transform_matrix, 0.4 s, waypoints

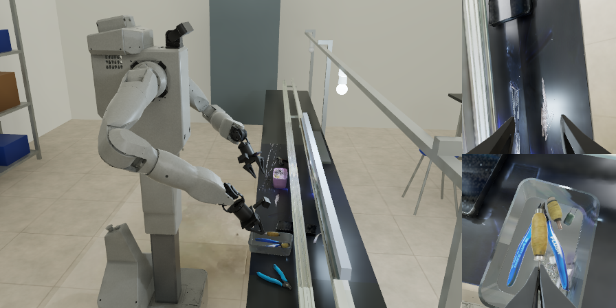R 493 -426 66, 62 11 -77, 19 -98 1, 2. L 476 -41 144, 48 -42 -77, -81 12 -57, 43. Base. Head 0 57. Camera 489 -1791 880, -8 94 -34, 100 8 0
right matrix: 0.759 0.194 0.622 0.493 0.158 -0.981 0.113 -0.426 0.632 0.012 -0.775 0.066; gripper: 0.002
left matrix: -0.332 -0.810 0.483 0.476 -0.900 0.118 -0.420 -0.041 0.284 -0.574 -0.768 0.144; gripper: 0.043
base: 0.000 0.000 0.000
head: 0.000 1.001

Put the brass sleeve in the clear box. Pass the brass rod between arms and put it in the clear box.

right matrix: 0.766 0.192 0.613 0.491 0.157 -0.981 0.111 -0.428 0.623 0.011 -0.782 0.047; gripper: 0.000
left matrix: -0.302 -0.838 0.456 0.474 -0.907 0.106 -0.407 -0.029 0.292 -0.536 -0.792 0.146; gripper: 0.044
